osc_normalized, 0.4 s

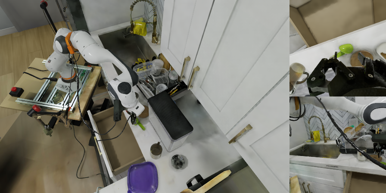R 633 -329 59, 9 3 -100, -25 97 0, 64. Camera 796 -838 1092, -10 55 -83, 98 18 -1

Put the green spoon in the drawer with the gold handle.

[0.006, 0.008, -0.096, -0.001, 0.000, -0.001, -0.51]
